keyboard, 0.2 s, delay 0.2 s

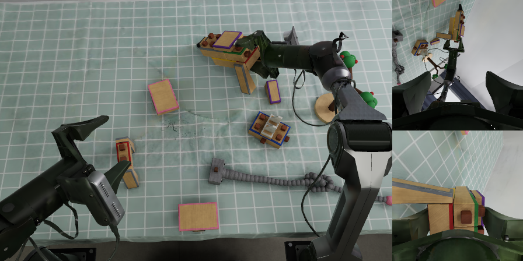R 132 742 528, -72 54 44, -44 -84 31, 74. L -146 539 195, 56 40 72, -30 -71 63, 87. Camera 856, 0 93 38, 100 0 0

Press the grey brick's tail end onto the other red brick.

R> a12 r14 s22 i3 q4 l2 x41 L> d15 f5 s9 i2 e3 l1
